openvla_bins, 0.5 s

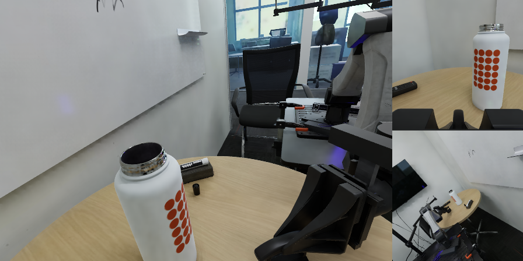R 126 158 267, -96 19 -20, -26 -35 90, 15. Camera 354, -12 -90 -42

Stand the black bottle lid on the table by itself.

129 128 128 128 128 127 0
